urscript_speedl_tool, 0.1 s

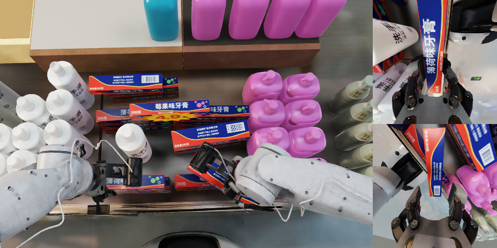R 119 908 101, -14 99 8, 54 1 84, 71. L -196 936 90, 25 97 0, 2 0 -100, 36. Camera 1127, 0 97 26, 100 0 0

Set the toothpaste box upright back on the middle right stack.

speedl(in_tool([-0.009, -0.004, 0.040, -0.05, -0.03, -0.05]), a=5) # right
rq_move(104) # right
speedl(in_tool([-0.001, 0.001, 0.007, 0.00, 0.00, 0.00]), a=5) # left
rq_move(216) # left
